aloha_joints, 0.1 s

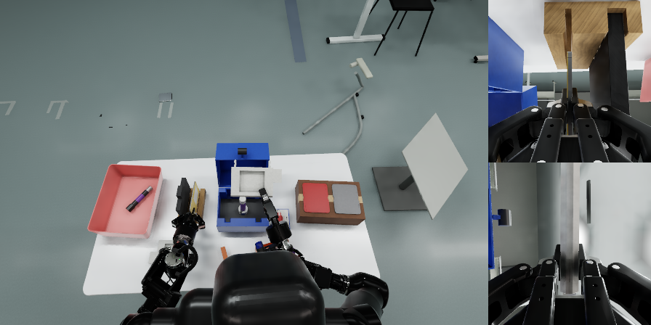R joints 20 -17 25 111 110 51 -18, 384 -60 330, 84 34 42, -44 -1 90, 19. L joints 5 10 -66 -113 -35 32 -31, 407 209 103, 86 -7 -50, 9 100 1, 6. Camera 32 2 1157, 49 -1 -87, -3 -100 -1
[0.089, 0.171, -1.159, -1.971, -0.612, 0.555, -0.535, 0.07, 0.356, -0.304, 0.434, 1.934, 1.927, 0.895, -0.306, 0.22]

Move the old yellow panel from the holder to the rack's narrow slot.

[0.089, 0.171, -1.159, -1.971, -0.612, 0.555, -0.535, 0.00, 0.356, -0.298, 0.435, 1.935, 1.924, 0.896, -0.311, 0.01]
